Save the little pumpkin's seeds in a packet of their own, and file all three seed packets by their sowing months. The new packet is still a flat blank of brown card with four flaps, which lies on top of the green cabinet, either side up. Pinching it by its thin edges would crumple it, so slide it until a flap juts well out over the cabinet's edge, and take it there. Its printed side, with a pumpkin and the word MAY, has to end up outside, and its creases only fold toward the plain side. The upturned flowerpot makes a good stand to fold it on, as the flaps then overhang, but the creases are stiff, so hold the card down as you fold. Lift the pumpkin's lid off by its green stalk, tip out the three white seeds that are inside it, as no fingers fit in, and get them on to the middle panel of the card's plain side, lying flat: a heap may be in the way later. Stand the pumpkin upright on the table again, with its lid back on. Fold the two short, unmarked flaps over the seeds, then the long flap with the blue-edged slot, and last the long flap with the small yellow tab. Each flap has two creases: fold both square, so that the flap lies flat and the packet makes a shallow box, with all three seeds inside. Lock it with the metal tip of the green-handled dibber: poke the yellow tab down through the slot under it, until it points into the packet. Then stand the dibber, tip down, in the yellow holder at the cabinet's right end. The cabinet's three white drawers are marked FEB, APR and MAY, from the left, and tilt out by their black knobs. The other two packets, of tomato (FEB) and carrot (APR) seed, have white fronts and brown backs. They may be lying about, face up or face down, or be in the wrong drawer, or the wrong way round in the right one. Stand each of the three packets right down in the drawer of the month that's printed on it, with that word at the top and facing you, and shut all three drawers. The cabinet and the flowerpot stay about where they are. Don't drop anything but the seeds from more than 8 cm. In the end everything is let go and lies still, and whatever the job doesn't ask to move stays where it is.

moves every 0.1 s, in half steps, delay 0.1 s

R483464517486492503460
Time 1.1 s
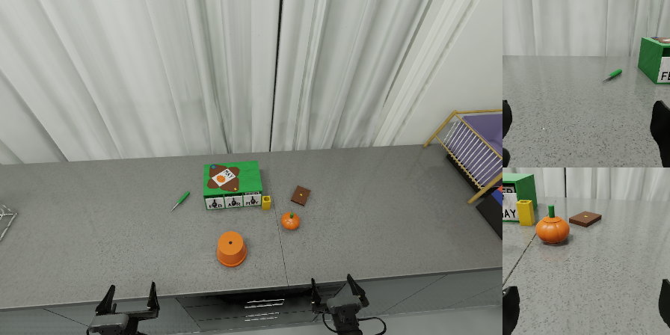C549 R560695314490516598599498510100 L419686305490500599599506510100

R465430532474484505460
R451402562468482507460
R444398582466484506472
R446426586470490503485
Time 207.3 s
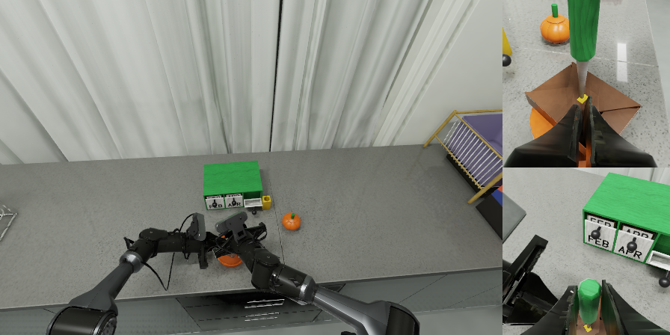C549 R484668341456551574586501551015 L482687337588542522523501403000

R500514498 L490538500496498510500
R502516498 L490538500496498510500
R502516498 L490538500496498510500
R504514498 L490538500496498510500
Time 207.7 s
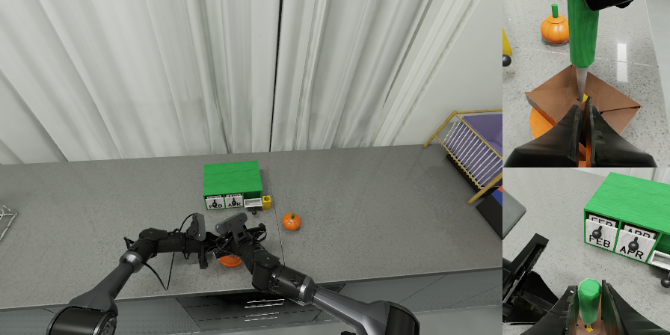C549 R484669340455551574586502551015 L482687337588542522523501403000

R506510498 L490538500496500510500
R508506498 L490538500496498510500
R508502498 L492536500496498510500
R510500498 L492538500496500510500
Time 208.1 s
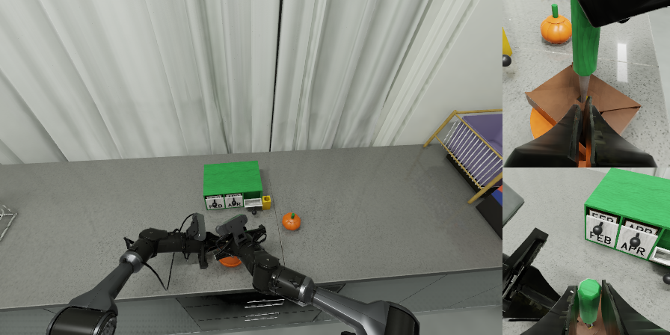C549 R484670340455551573586502552015 L482687337588542522523501403000

R510498498 L490538500496498510500
R508496498 L490538500496498510500
R508496498 L490538500496500510500
R508496498 L490538500496498510500
R508496498 L492538500496498510500
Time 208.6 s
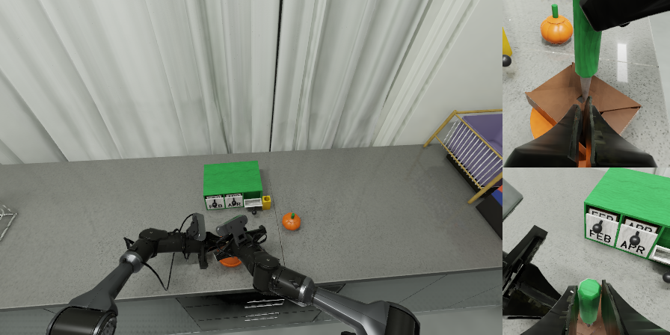C549 R485671340455552573586502552015 L482687337588542522523502403000

R506496500 L492538500494500510500
R504496500 L490538500496498510500
R504496500 L490536500496498510500
R504498502 L490538500496500510500
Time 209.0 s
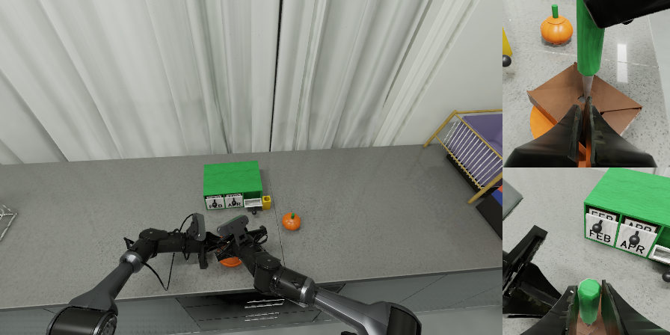C549 R485671340455551573586502552015 L482687337588541522523501403000

L490538500496500510500
L492536500496500510500
L492538498494500510500
R498500504 L492538498494500510500
R494500508 L492536500496498510500
R494496506 L492538500496498510500
R496494506 L490538500494498510500
R496484506 L490538500494498510500
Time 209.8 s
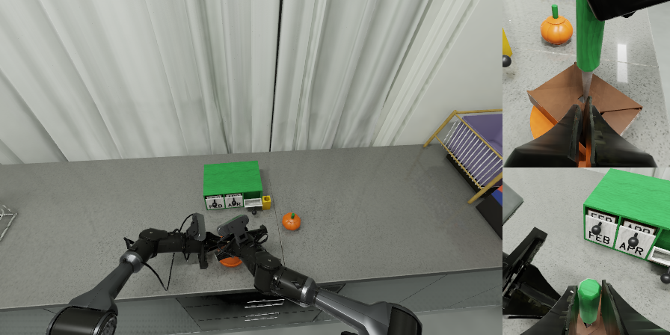C549 R485670340455551573586501552015 L482687337588541522523502403000

R494472504 L490538500494498510500
R503458516 L490538500496498510500
R511448527 L490538500496500510500
R522468547 L494522500494500510500
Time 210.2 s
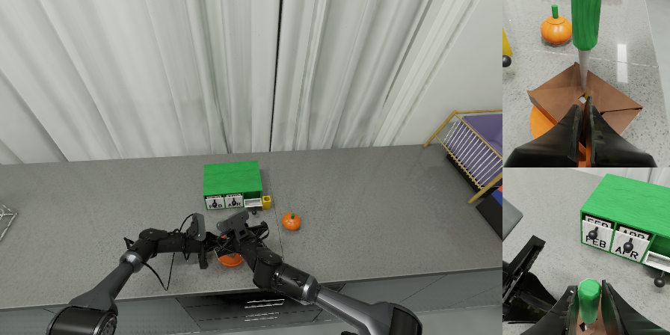C549 R486665341456552574586500551015 L482687337588541522523502403000

R527488561500500502490 L500506500494498510500
R527500565 L502494502496498510500
R523502567502496508490 L496494500498500510500
R519502571504494510490 L490492500500500508500
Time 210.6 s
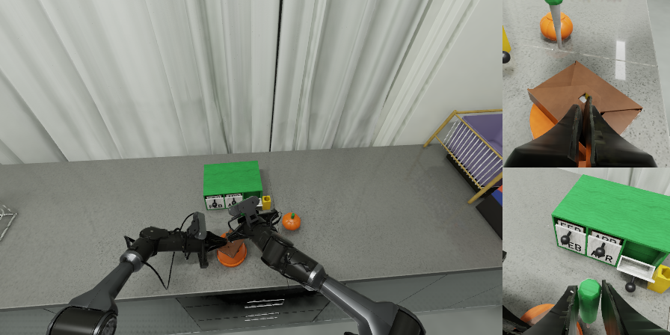C549 R495665351460554574588498548015 L482687337587544521524499403000

R513502565504494510490 L488490497502500506500
R515502569506496510490 L464480492502496506500
R517500573506496510490 L441470487502492506500
R507492558507496512490 L449472486502494506500
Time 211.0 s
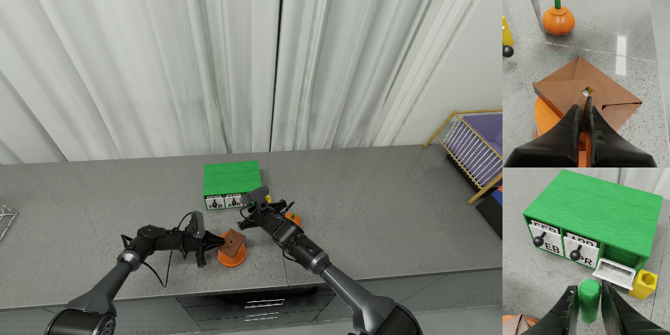C549 R502669361461556573587498549015 L478686337586546522526499403000

R509488560507498514490 L451476484498484508500
R515484571509500516490 L449478486493474512500
R507480558509500516490 L462484490494478510500
R511480563511500517490 L458488498493474512500
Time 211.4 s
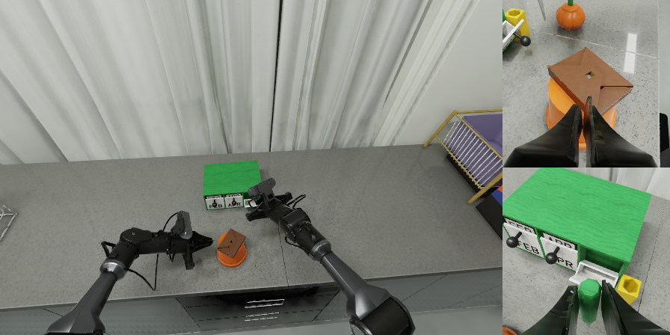C549 R507672369461558571587497550015 L470681334582550528533498406000

R515478565511502517490 L454490502493472514500
R515476565511504515490 L454490504493472512500
R515474561511506517490 L458492508495474512500
R514474555511506517490 L465494510498476510500
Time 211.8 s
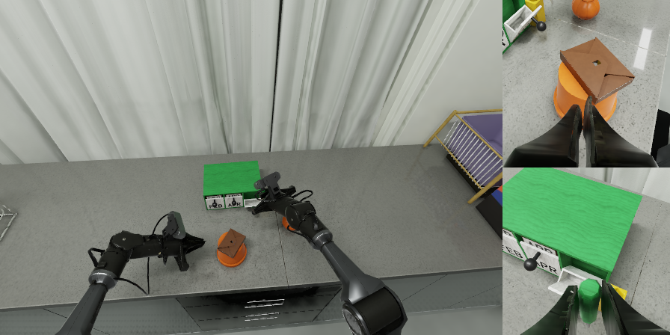C549 R511674377459558571586498551015 L465679333576555534544495410000

R512472549511506517490 L467494513500478510500
R508472544511506517490 L471494515502482508500
R506470538509506516490 L473496515504484508500
R506470536509506514490 L475494517504484508500
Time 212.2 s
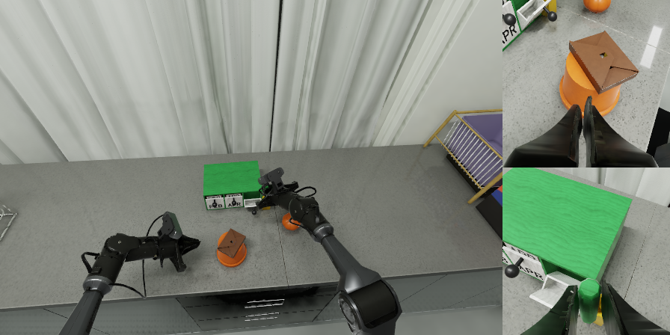C549 R513676382459558571585498552015 L462678332572558537550493414000

R505470532509508514490 L477494517504484508500
R505470530509508514490 L477494517504484506500
R505472530507508516490 L477494519506486506500
R505470528507508516490 L477494519506486506500
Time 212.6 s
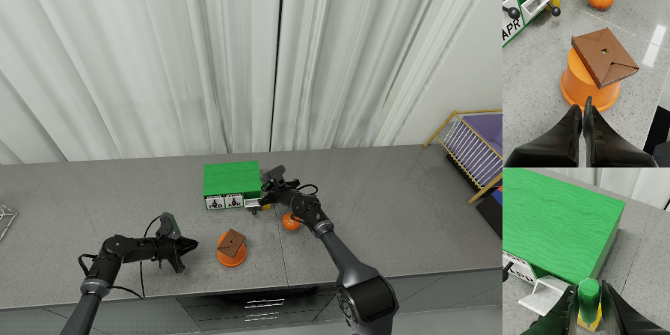C549 R515676385459557571585497552015 L461677331570560539553493415000

R501470522507508516490 L481496521506488506500
R497468518507506516490 L483496521506490506500
R495468516509506516490 L483496521506490506500
R497468516509508514490 L485496521508490506500
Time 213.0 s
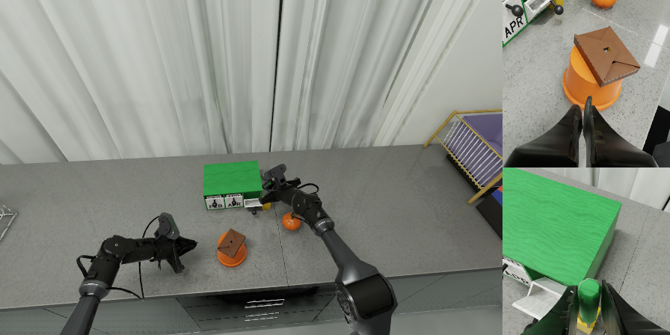C549 R515676386459557571585497552015 L460677331569560539554492416000

R497468516507508514490 L485496521508490504500
R497472514507508512490 L487496517506492504500
R498480510506504510490 L491496512504496502500
R500488506504502506490 L496498506
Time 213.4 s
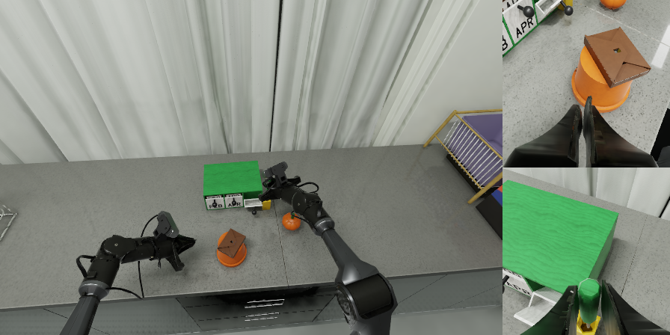C549 R515673388458553573587500550015 L459677333567561543557495418000

R500494502 L498500504
hold
hold
hold
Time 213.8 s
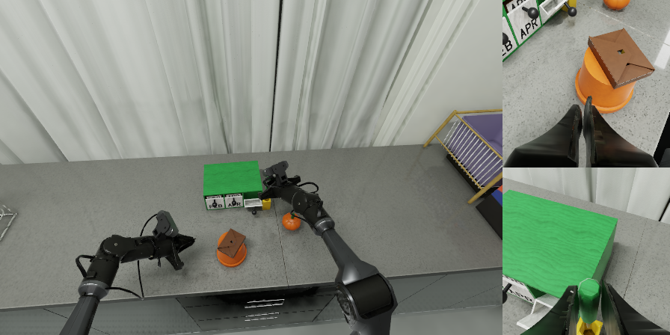C549 R515672388457552574587502549015 L458677333566561544558496418000

hold
hold
hold
R500514500 L518500501494490506540
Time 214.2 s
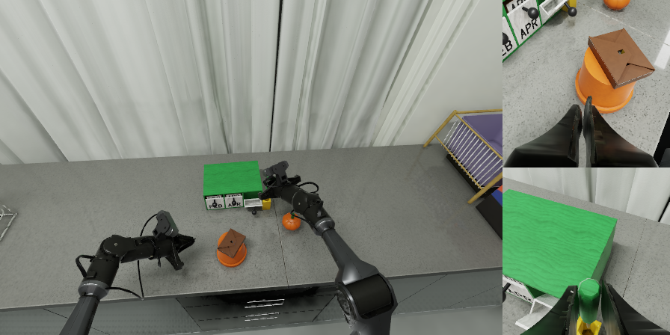C549 R515672388457552574587501549015 L458677333566561544558496418000

R498528502 L536502504489482512540
R498540502 L544500504485476513540
R498552500 L542498504487474515540
R498554498 L540496506489474516540
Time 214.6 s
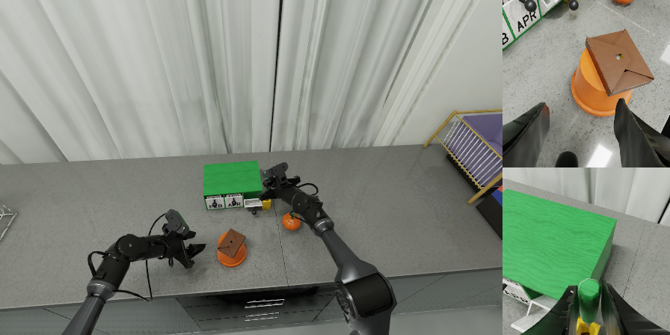C549 R515675389457550575587500549015 L464678334559568544564494423053

R498554496 L538496510491474516524
R498554496 L535498514491472516508
R498554494 L535500518491472516500
R496554492494500500490 L537498522493472518500
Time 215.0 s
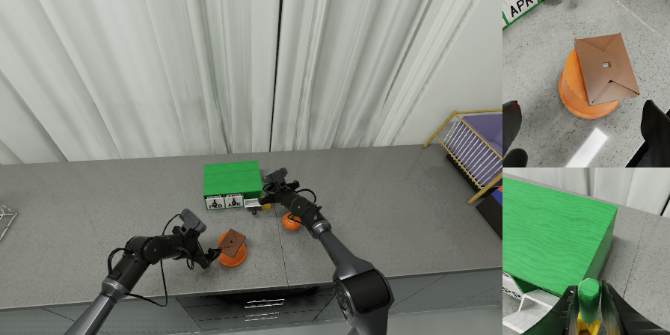C549 R515681389458550576587500549015 L472678333547576544573493433086

R494550492494498500490 L535496520495474518500
R492542492494498500490 L525496517497478516500
R492532492494496498490 L519496517501482514500
R494524490494496498490 L515494519503486514500
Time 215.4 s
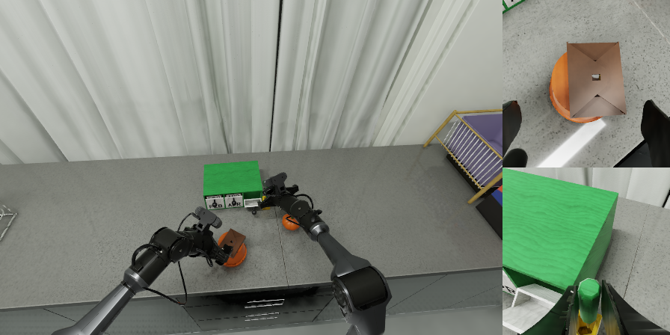C549 R515686389458549576588501548015 L479679334535583542582494444086

R494520490494496498490 L513490519505488512500
R494520490494496498490 L511490519505490512500
R494520490494496498490 L509488518505490512500
R494520490494496498490 L509488518507490512500
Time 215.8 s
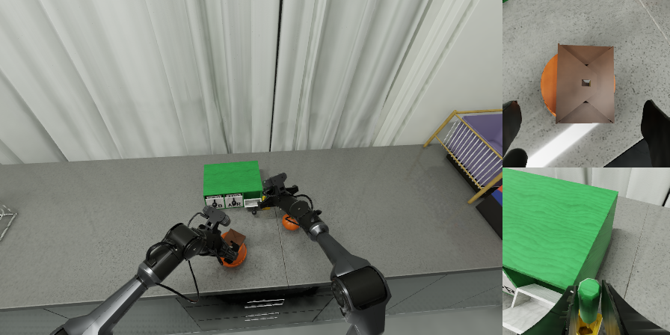C549 R515686390458550576588501547015 L483679334529587540586495449086

R494516492496496498490 L507488518507490512500
R494510492 L501488518510494508500
R494504494 L495488518512498507500
R494502494 L491486518514500507500
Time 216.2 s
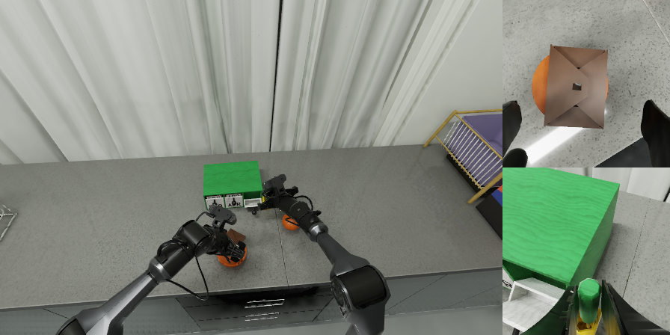C549 R515688389459551576588500548015 L485680334525589539588496454086

R494502494 L491486518514500507500
R494502494 L491486518514500507500
R494502496 L489486518514500507500
R496500496 L491488516512500505500
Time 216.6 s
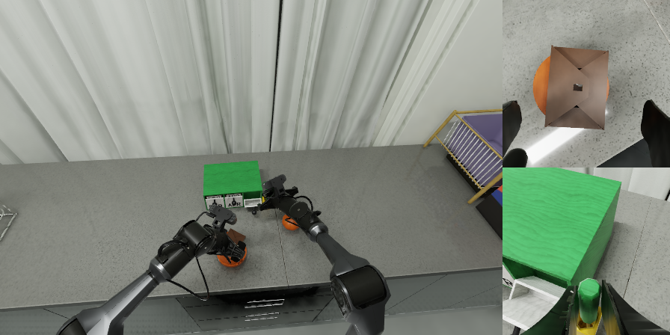C549 R515689389459552575588500548015 L485679334524589540589497454086

R496496500 L493488512510500502500
R498494500 L498490508506500500500
R498494500 L500492506
R498494500 L502494502
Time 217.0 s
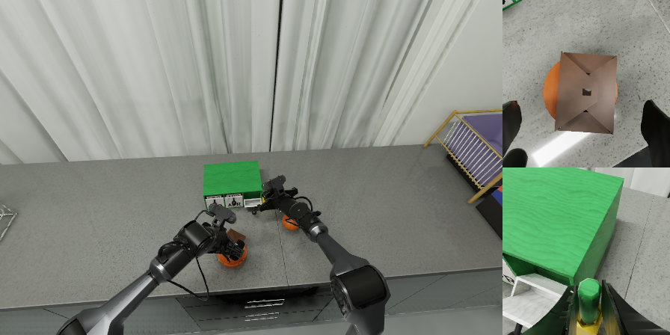C549 R515689388458552575587501549015 L484679336521588543589501454086

R498494500 L500494502
R498496500 L500496500
R500496502
R500496502
R500496502
R500496502
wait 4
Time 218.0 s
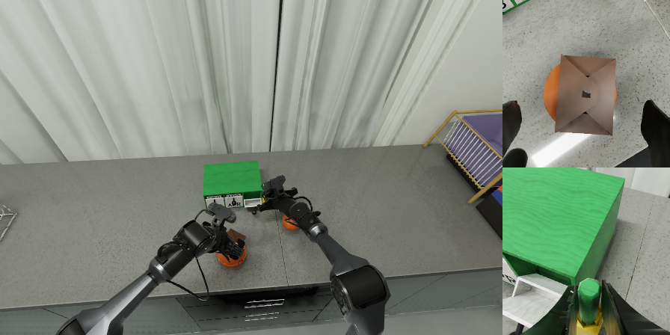C549 R515689388458552574587501549015 L484678336522587544589501454086

hold
hold
hold
R500500500500500500519 L506524506
R502500500500500500519 L512546511
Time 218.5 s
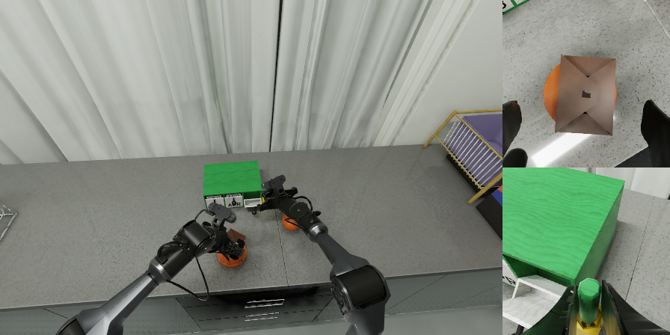C549 R515689388458552575587501549017 L484678336522587544589501454086

R502500500500500500514 L513558515500502500500
L511566517
L511566517
L509564518
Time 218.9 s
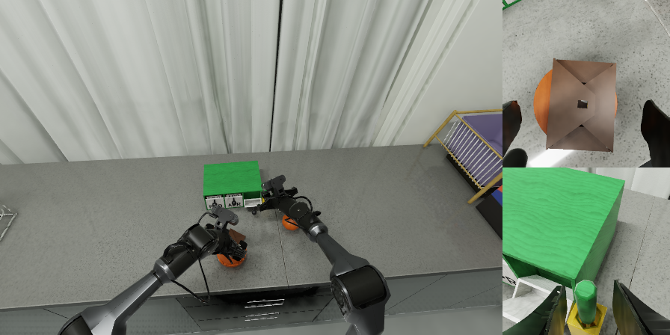C549 R515689388458552575587501549032 L486684338524586545588500453086

R509490488 L503546514
R513484479 L500530508
R517482473 L496518504
R517494479 L496516502
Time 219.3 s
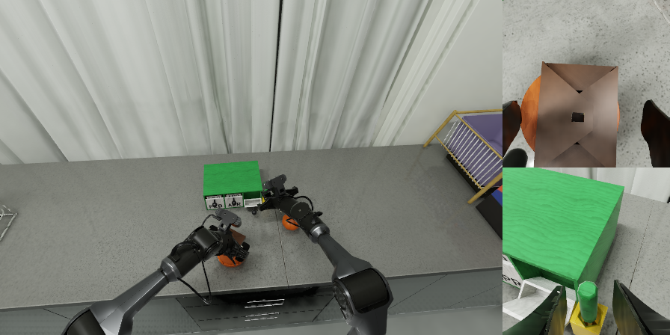C549 R515686387457550575587502549032 L488689339524586544588500452086

R517500481 L496516502
R515502483 L494516502
R515502483 L496514502
R515502485 L498510502
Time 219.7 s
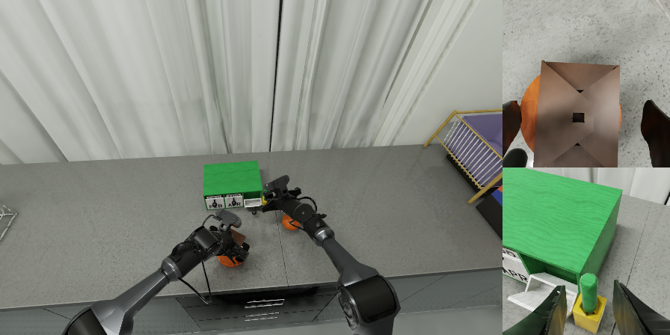C549 R516683384457550575587502549032 L488690339523587544588501452086

R517504487 L498504500
R517504487
R515506489
R512510493
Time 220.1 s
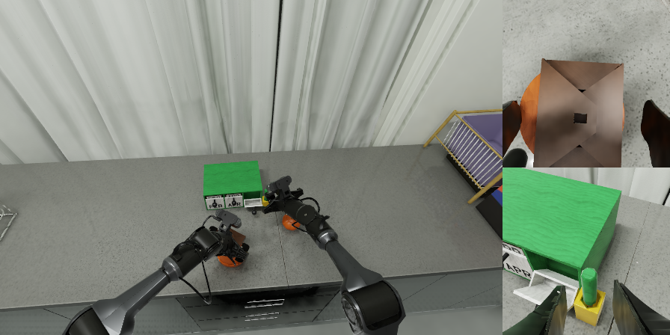C549 R518681382456550575587501550032 L487691340523587544588501452086

R510512496
R510514500
R510514500
R510514500
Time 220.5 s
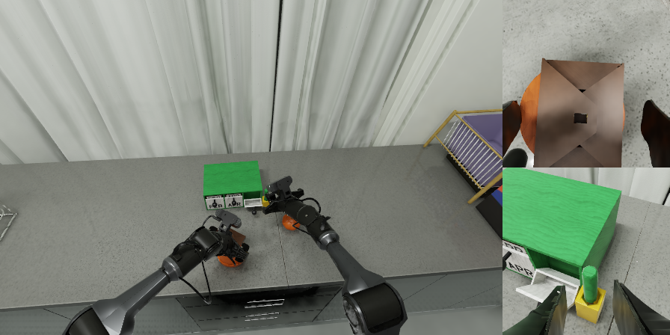C549 R518681381456550575587502550032 L487691340523587544588501452086

R510514500
R508512500
R506508502
R504504502
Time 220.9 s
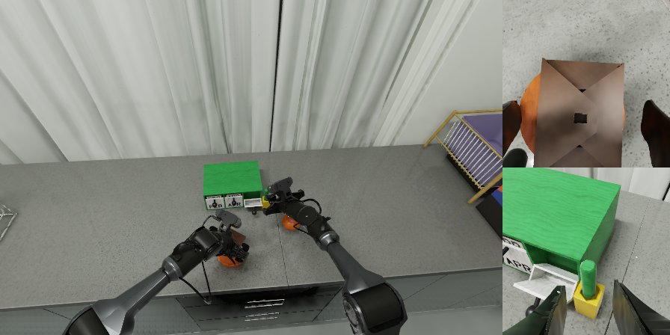C549 R519682380457552574587502550032 L487691340523587544588501452086

R504502504
hold
hold
hold
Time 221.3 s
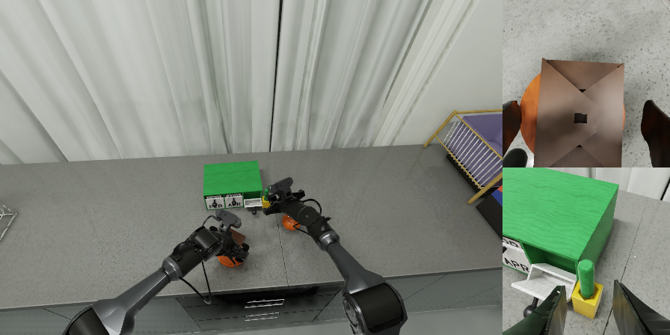C549 R519682381457551574587501549032 L487691340523587544588501452086

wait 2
L500498500
L500494500
L500494500
L500494500
L500496500
L500494500
L500494500
L500496500
L500496500
hold
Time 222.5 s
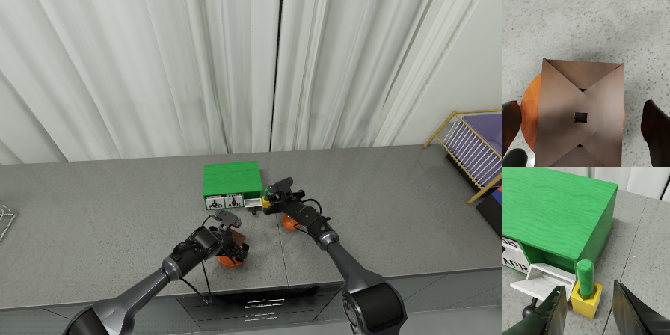C549 R519683381458551575587501549032 L487691340523587543588501453086

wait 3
R524488507510506490540 L502500500500500500465
R549476514521514479540 L500500500500500500465
R567462517531518471538 L500500500500500500480
R573448515537520472519 L500500500500500500494
